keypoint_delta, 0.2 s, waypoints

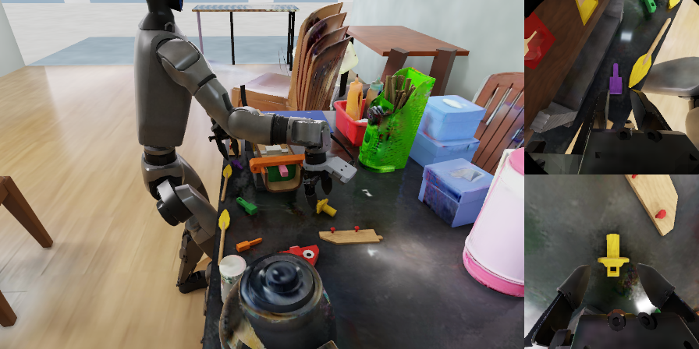R 145 483 648, 17 98 -13, -61 1 -79, 64. L -94 495 886, 34 71 -61, -86 -3 -51, 29. Camera 519, 0 54 84, 100 0 0

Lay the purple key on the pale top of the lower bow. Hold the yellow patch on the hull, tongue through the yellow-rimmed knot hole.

R503509499501500502496498495 L503508498514504509504500507
